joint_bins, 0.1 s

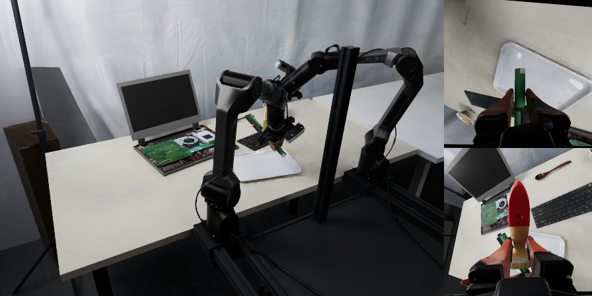R joints 41 76 -60 -10 37 55, 292 -68 240, 59 36 -73, 1 -90 -44, 25. L joints -63 96 -64 1 42 109, 191 -31 112, 21 -28 -94, -13 94 -31, 18. Camera -639 630 665, 78 -41 -48, -47 -88 0

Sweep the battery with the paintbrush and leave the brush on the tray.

123 136 113 136 134 116 0 128 128 128 128 128 128 0
